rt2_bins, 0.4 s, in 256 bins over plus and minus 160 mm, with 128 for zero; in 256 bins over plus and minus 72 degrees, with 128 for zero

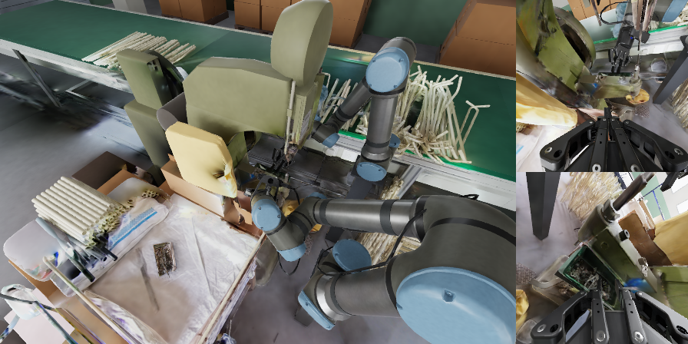R 420 -25 118, 26 69 -68, 65 39 65, 30. L 374 216 241, 38 -63 -67, -92 -28 -27, 0. Camera 123 682 984, 32 -57 -76, -87 -49 0

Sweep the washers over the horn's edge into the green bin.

0 129 123 128 140 163 63 161 138 112 121 148 104 101 254
